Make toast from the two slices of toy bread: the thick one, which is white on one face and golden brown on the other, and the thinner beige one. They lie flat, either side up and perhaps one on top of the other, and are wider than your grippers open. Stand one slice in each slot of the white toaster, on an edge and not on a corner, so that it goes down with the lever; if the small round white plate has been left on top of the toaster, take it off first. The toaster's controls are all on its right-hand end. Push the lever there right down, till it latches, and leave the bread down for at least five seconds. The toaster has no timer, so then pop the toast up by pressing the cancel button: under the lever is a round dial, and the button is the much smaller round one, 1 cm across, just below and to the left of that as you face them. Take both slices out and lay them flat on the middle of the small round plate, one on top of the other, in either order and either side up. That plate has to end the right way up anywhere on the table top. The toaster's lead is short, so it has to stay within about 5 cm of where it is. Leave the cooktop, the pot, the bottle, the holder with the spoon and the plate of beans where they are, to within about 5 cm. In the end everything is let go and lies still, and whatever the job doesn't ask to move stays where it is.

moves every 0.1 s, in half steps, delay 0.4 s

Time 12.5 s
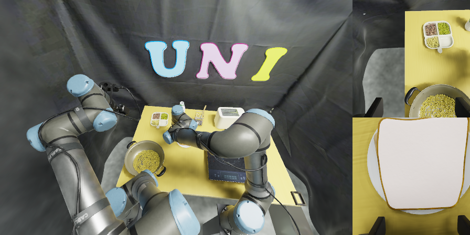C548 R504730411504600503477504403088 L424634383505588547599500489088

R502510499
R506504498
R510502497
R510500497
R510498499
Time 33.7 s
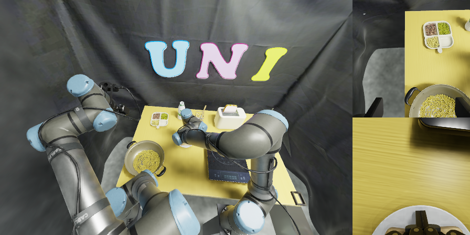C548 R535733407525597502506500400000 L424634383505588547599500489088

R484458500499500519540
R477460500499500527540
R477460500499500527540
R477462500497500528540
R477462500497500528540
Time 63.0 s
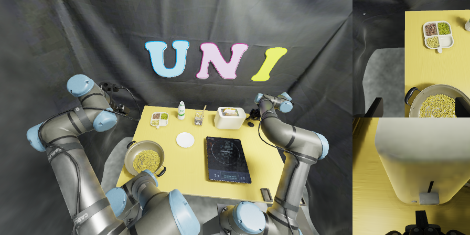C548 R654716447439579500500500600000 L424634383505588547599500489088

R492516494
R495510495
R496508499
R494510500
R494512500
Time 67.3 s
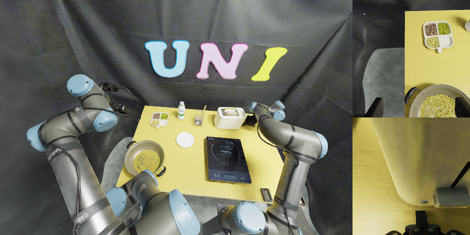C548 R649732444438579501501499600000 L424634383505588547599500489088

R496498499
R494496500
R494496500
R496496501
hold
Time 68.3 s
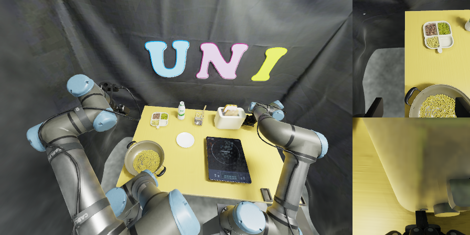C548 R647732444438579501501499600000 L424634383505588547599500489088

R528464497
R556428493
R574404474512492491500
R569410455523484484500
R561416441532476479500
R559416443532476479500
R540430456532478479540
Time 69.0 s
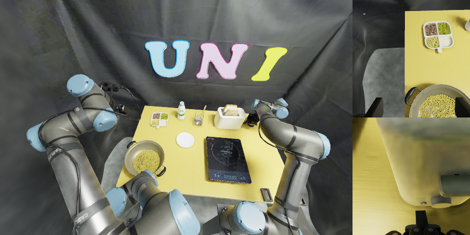C548 R652724443438579502501499600000 L424634383505588547599500489088

R523440469532478479540
R499458488530478480540
R487466497531478477540
R473476507531480477540
R469476508531478477540
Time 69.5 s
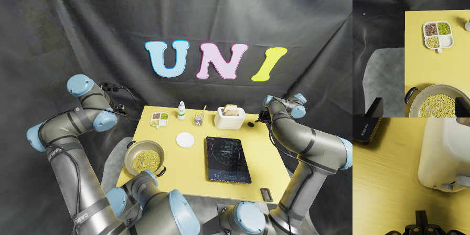C548 R664705432450586512482477596006 L424634383505588547599500489088

R468476511529478478538
R466476511529478476526
R466478511531480475515
R466476511531480475500
R466476511531482477500
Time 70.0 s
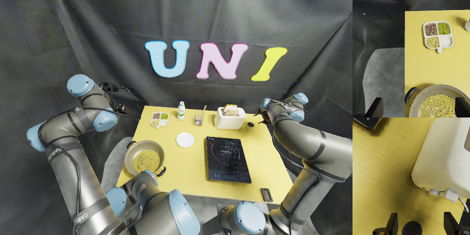C548 R660698432462589526461460583066 L424634383505588547599500489088

R464474512531482475500
R464476512531482475500
R464474512531482475500
R466476513531482475500
R464474512533484475500
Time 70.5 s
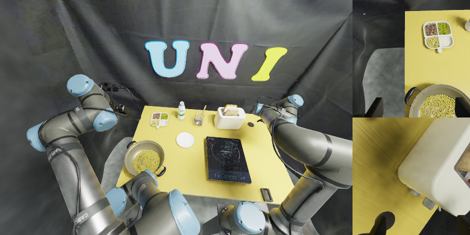C548 R652692435473587542441451564086 L424634383505588547599500489088

R464474512532484473500
R464474512532486473500
R468478511527488476500
R471482510524490479500
R475484509520490482500
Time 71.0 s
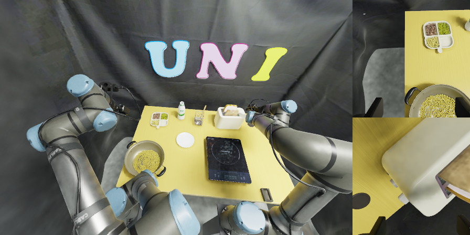C548 R643686438483578560424451542086 L424634383505588547599500489088

R475484509522492482500
R473486509522492482500
R473488509522494482500
R473490509522494482500
R473494509522494482500
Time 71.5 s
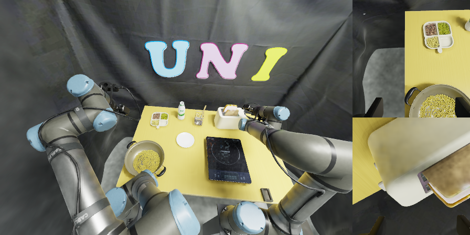C548 R636681440489567574413458525086 L424634383505588547599500489088

R475496509520494482500
R475498509520494482500
R473498509522496482500
R473500509523496484500
R475502509521496484500
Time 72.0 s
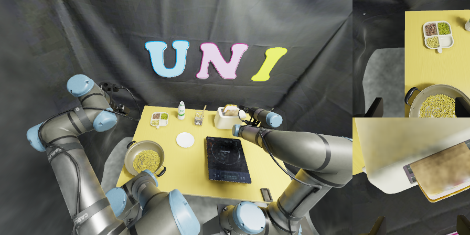C548 R630678442494554584406468513086 L424634383505588547599500489088

R477504508519496485500
R477504506519498485500
R481504505515498488500
R485504504514500490500
R485504506512500491500
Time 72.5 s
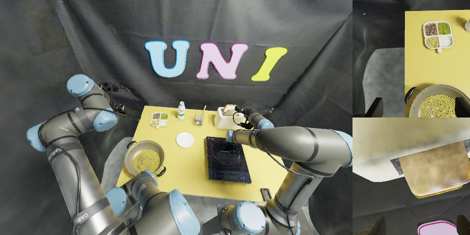C548 R624677444496540591403478506086 L424634383505588547599500489088

R485504506512500491500
R487504505510500491500
R489504505509500494500
R491506504509500494500
R493506504507500496500
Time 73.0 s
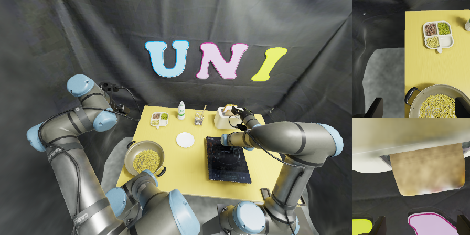C548 R619676445498527596401487502086 L424634383505588547599500489088

R493504504507500496500
R493502504505500497500
R493502504505500495500
R495502503505502495500
R495504503505502497500
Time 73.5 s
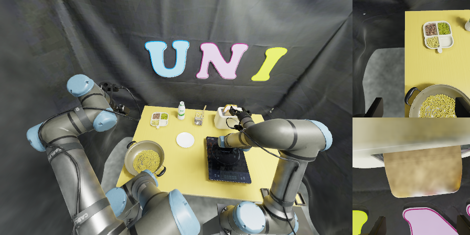C548 R617677446499521598400492501086 L424634383505588547599500489088

R497504503505500497500
R497504503
R494502502503500497500
R496502501503502497500
R496504501505500497500
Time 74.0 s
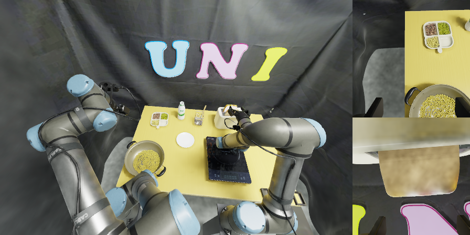C548 R615676446500516599400495501086 L424634383505588547599500489088

R497506503503500497500
R495504503503500497500
R497502503503502497500
R497502503505500497500
R497504503
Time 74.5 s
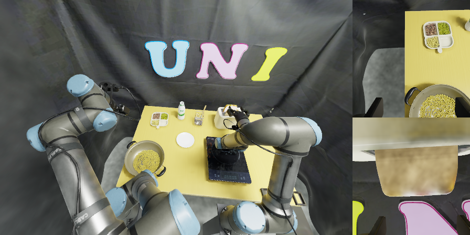C548 R614676446500512599400498500086 L424634383505588547599500489088

R497504503
R501504502
R502504501
R502504501
R502504501
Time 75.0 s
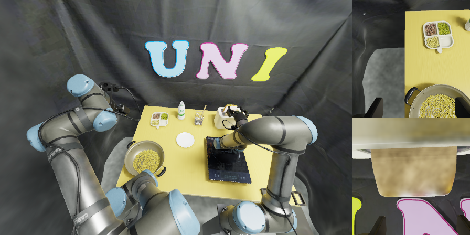C548 R613676447500509600400500500086 L424634383505588547599500489088

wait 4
R503506505502500499500
R506510509
R507514513504500499500
R505512511
R504512509
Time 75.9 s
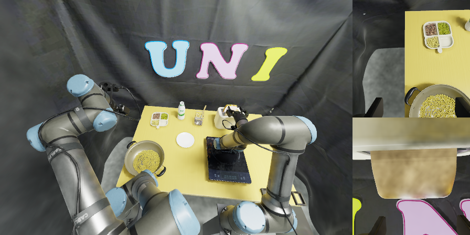C548 R613676447500509600400500500086 L424634383505588547599500489088

R504508507502500501500
R504508507
R504506507
R503508503
R500508500
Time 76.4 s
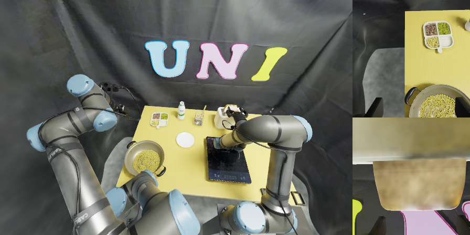C548 R614679450501508600400500501086 L424634383505588547599500489088

R498508499
R498508501
R498508501
R498508501
R498506499
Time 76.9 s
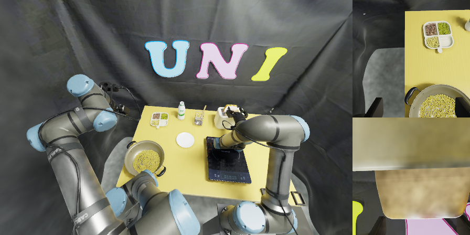C548 R615681450501507600400500501086 L424634383505588547599500489088

R498506499
R498506499
R498508501
R498508501
R498508501
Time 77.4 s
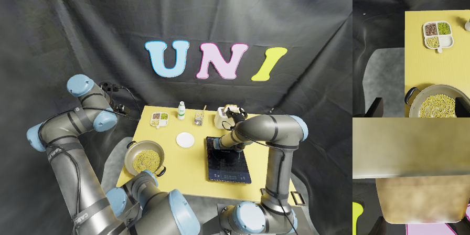C548 R615682450501506600400500501086 L424634383505588547599500489088

R498506499
R498506499
R498508499
R498508501
R498506501
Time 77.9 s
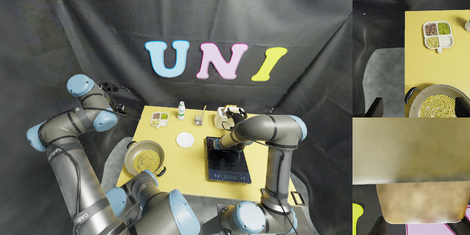C548 R615684450501506600400500501086 L424634383505588547599500489088

hold
hold
hold
R498502499
R496502499
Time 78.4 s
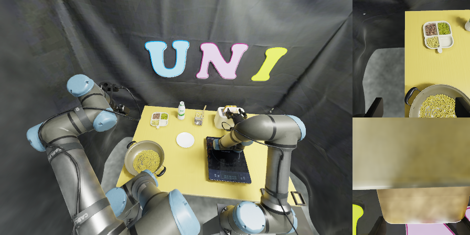C548 R615685450501506600400500501086 L424634383505588547599500489088

R494502500
R496502501
hold
hold
hold
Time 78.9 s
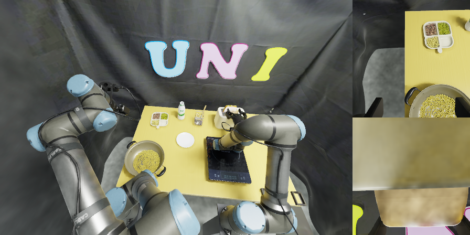C548 R614685450501507600400500501086 L424634383505588547599500489088

hold
R500498500500500500494
R500498500500500500494
R500498500500500500494
R500498500500500500495
R500498500500500500495
R500498500500500500495
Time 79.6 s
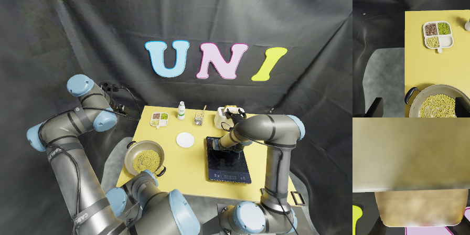C548 R614685450501507600400500501086 L424634383505588547599500489088

R500456500
R500414500
R496386493
R490392486498498501490
R474412457491496504490
R460424434483494507490
R450436414479494508490
R451436416479494506490
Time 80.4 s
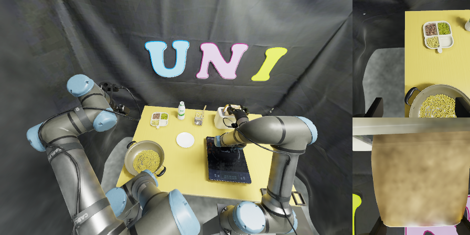C548 R614671450500507600400499501085 L424634383505588547599500489088

R451438416479494506490
R451438416479494506490
R450436414479494508490
R450436414479494508490
R450436414479494508490
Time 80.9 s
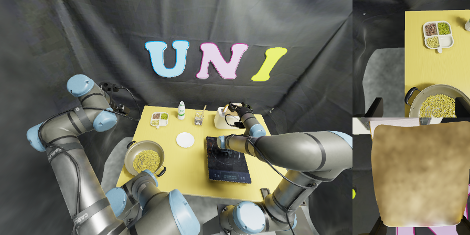C548 R605655434496521598400495497085 L424634383505588547599500489088

R451438416481494505490
R469460446488496503490
R486482477
hold
hold
